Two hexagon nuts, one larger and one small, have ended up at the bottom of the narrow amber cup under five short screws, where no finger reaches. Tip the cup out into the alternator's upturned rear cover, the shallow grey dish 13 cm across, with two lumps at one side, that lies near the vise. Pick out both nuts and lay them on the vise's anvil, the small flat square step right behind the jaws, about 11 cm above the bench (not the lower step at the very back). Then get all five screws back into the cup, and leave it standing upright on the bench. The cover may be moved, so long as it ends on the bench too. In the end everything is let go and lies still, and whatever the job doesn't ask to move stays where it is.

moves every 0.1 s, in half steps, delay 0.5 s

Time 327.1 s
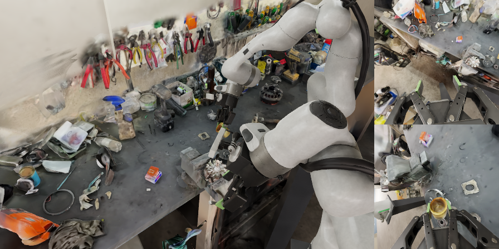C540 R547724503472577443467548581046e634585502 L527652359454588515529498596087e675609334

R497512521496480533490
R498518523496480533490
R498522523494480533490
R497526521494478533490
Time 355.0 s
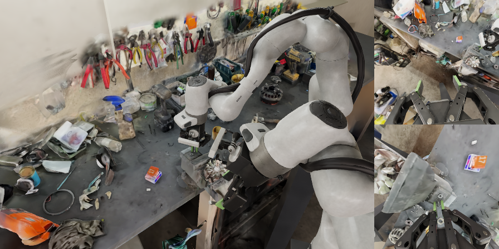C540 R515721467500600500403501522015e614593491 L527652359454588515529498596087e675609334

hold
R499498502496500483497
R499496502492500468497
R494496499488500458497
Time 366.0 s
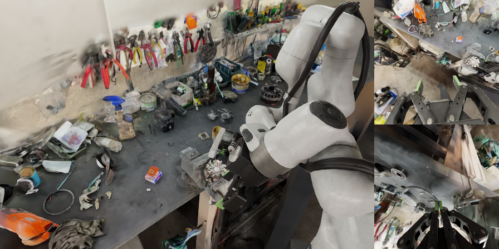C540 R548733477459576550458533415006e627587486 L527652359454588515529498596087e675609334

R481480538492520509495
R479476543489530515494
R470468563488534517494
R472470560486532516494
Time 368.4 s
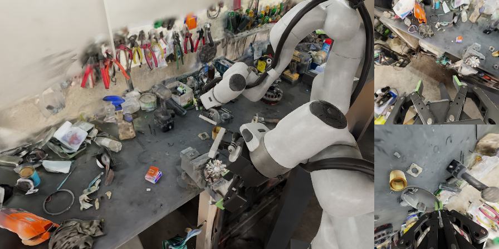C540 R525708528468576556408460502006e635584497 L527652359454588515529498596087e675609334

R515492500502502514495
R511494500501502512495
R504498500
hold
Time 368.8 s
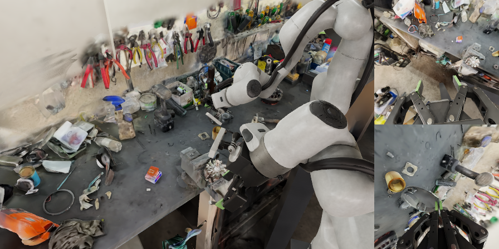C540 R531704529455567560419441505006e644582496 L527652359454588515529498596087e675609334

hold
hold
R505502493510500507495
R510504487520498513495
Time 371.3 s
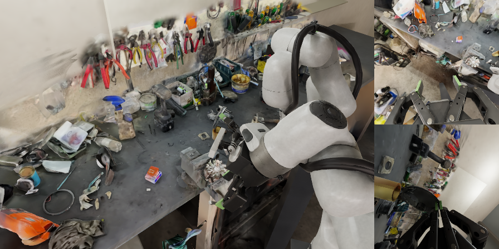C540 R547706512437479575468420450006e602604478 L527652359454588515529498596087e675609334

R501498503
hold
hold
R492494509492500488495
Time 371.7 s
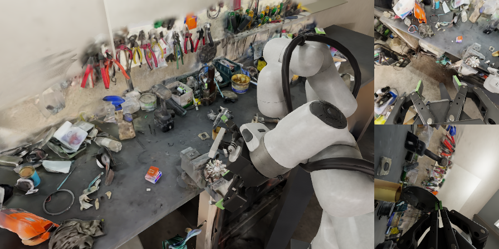C540 R548707511439471574474419447006e596611475 L527652359454588515529498596087e675609334

R483488514486500476495
R474478519482498472495
R477482518483498475495
R474498508492498473495
R472502499500500470495
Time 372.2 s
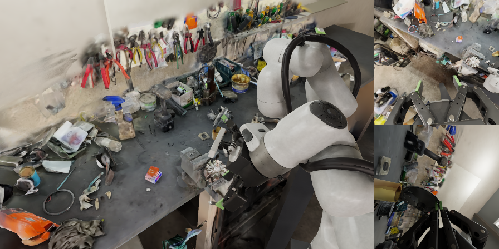C540 R549708511439472574473419448006e598609476 L527652359454588515529498596087e675609334

R471508496504500471495
R470506498504500471495
R470506498504500471495
R470506498502500470495
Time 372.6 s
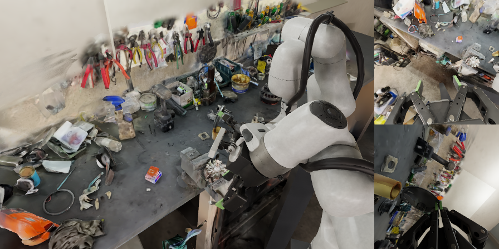C540 R545705514436490576460419456006e611596482 L527652359454588515529498596087e675609334

R474510491510496472495
R480514487517494472495
R480518480521490472495
R478516480521492472495
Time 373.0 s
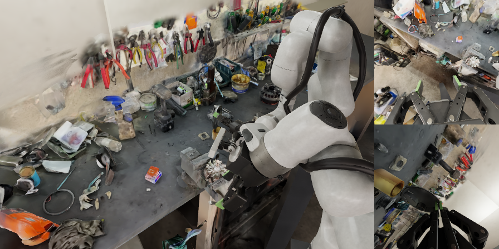C540 R540706514435503576443431455006e618591485 L527652359454588515529498596087e675609334

R478514481520492474495
R478516480520492474495
R478518480521492472495
R479518482521492472495
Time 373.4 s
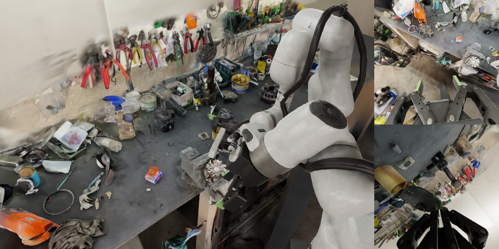C540 R535708512435512575431448449006e620590486 L527652359454588515529498596087e675609334

R486512483520490478495
R494510484521488483495
R499508487521486483495
R499508487521486483495
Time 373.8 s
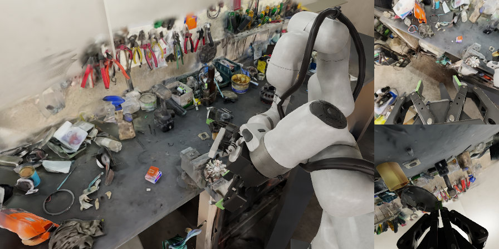C540 R531711508433514573426471439006e616592485 L527652359454588515529498596087e675609334

R498506486521488483495
R498508484521488483495
R498504490513492490495
R498504495512492492495
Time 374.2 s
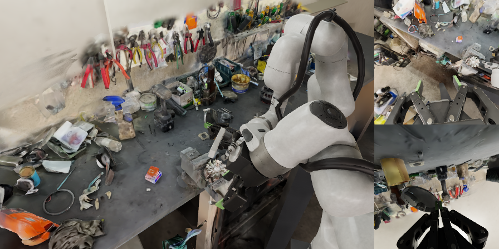C540 R529715504430514570429497430006e613594484 L527652359454588515529498596087e675609334

R498504490516490489495
R500506489513492490495
R503502493516490489495
R506498492520486485495
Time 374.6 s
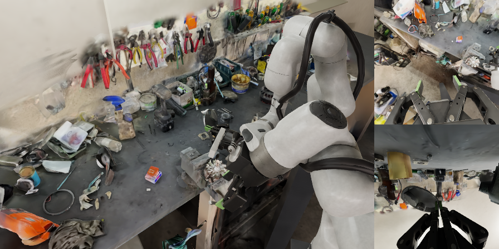C540 R529716501426514566435515425006e612595483 L527652359454588515529498596087e675609334

R506498496513490490495
R503496499
hold
hold
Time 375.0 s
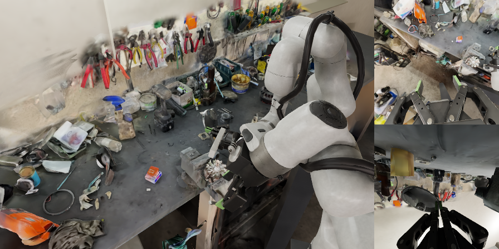C540 R529717499423513563442528423006e612595483 L527652359454588515529498596087e675609334

hold
R502502496510492491495
R506500492518486484495
R512498492521484483495
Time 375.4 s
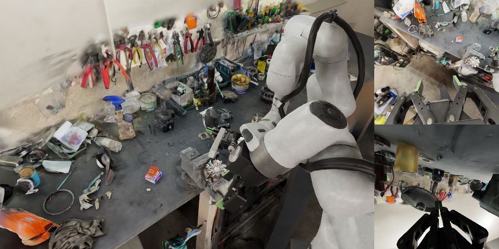C540 R530717498421513560448536423006e613594483 L527652359454588515529498596087e675609334

R513494490520484485495
R500500500499500497495
R488504512478516510495
R481506513470522513495
R485510513470520513495
R489508515470520513495
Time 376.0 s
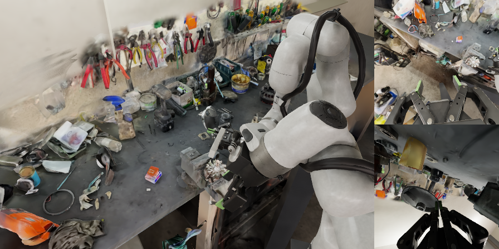C540 R532717496417514554460551424006e615593483 L527652359454588515529498596087e675609334

R485506513472520514495
R488498517471520516495
R495488522471522516495
R499480526471520516495
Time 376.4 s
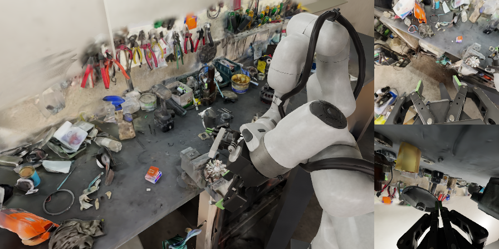C540 R530718498421518559449537422006e615593484 L527652359454588515529498596087e675609334

R498478523471520516495
R498482523471520516495
R496482524471520516495
R501480527472520518495
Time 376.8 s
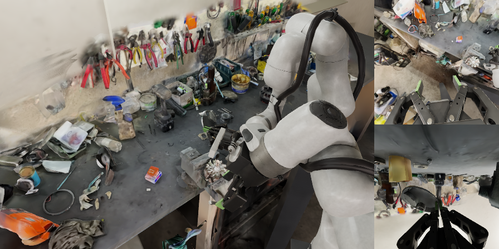C540 R527719501428522565437516424006e614594485 L527652359454588515529498596087e675609334

R508482532470520518495
R512482532471518516495
R510480533471518516495
R510480533471518516495
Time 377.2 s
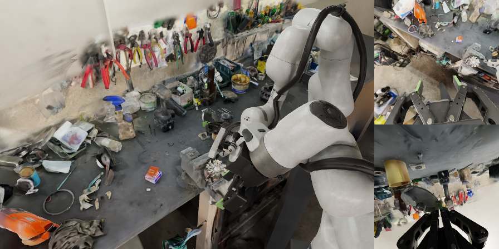C540 R526714507436529571424489436006e620590488 L527652359454588515529498596087e675609334

R510482531471518516495
R516484533470518518495
R519486532470518518495
R513494519483508510495
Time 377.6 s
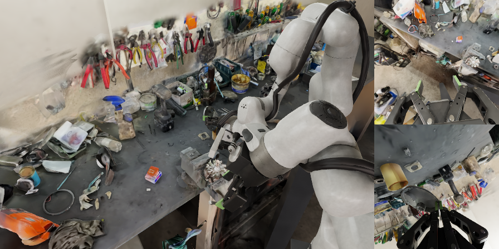C540 R527711513441536573419469450006e626587490 L527652359454588515529498596087e675609334

R510492517486508507495
R510494517484510511495
R512490523483510510495
R508494512490506507495
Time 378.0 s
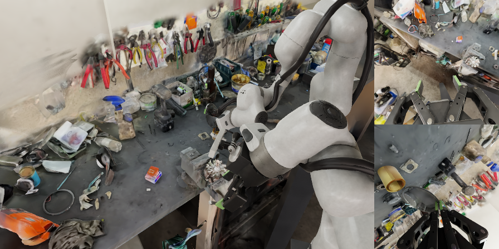C540 R529707519446544572419450470006e634584492 L527652359454588515529498596087e675609334

R508496508491504505495
R505496509490506507495
R507494514489506506495
R507494514489506506495
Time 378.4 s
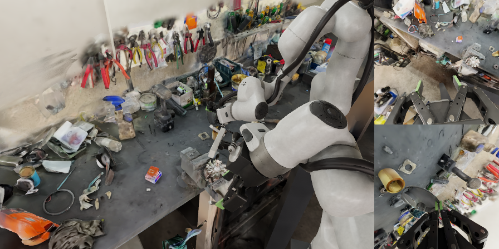C540 R531705524448550570421440485006e639583493 L527652359454588515529498596087e675609334

R508496512489506506495
R509494510493504506495
R505496504
hold
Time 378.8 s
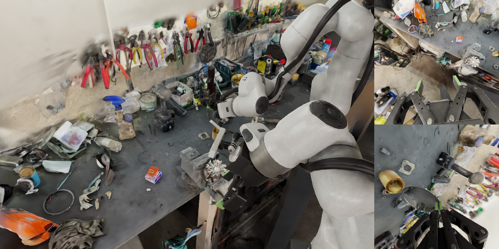C540 R533704526449553568424435494006e643582494 L527652359454588515529498596087e675609334

hold
hold
R510504493510496511495
R522508486523492521495
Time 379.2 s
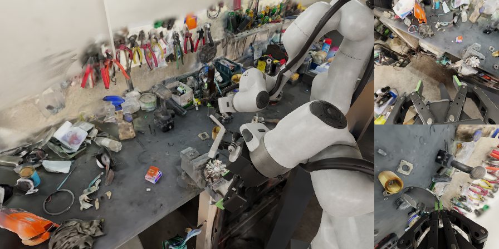C540 R534703529450556566427432501006e645582494 L527652359454588515529498596087e675609334

R529508473530492526495
R522500470531496524495
R516496470532498523495
R520504469532498523495
R524508471532498523495
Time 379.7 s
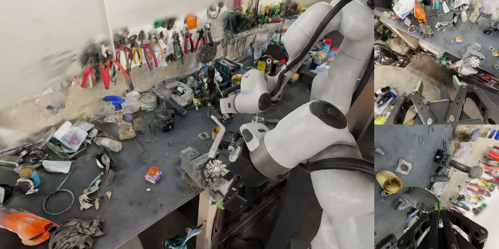C540 R535703528446550567430429496006e645582493 L527652359454588515529498596087e675609334

R523506473532500523495
R522508475525502522495
R519506478521502522495
R518504484519502521495
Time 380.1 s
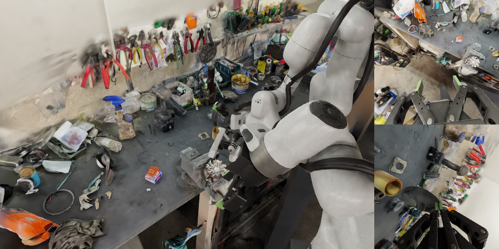C540 R540704522436523573444421477006e637584490 L527652359454588515529498596087e675609334

R518504488516502518495
R512504492509502510495
R509500495507502510495
R511498496509502510495
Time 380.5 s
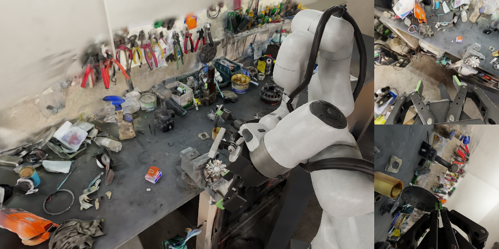C540 R544705517434500575456419461006e619591486 L527652359454588515529498596087e675609334

R512506492510502511495
R512506492508502512495
R511500494507502514495
R512500497507502510495
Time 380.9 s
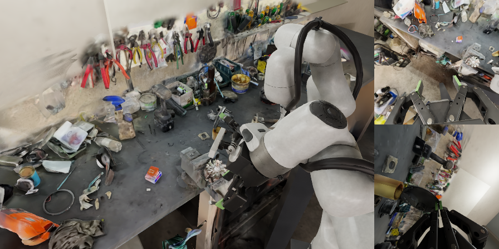C540 R547706514435484575466419453006e604601480 L527652359454588515529498596087e675609334

R508502497
hold
R502496501
hold
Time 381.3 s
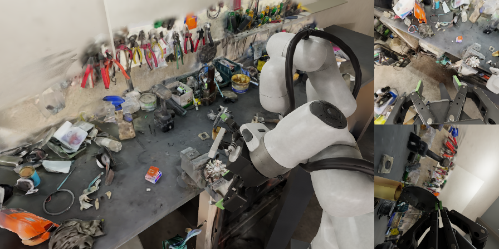C540 R549707513438474574472419449006e599607477 L527652359454588515529498596087e675609334

hold
hold
hold
hold
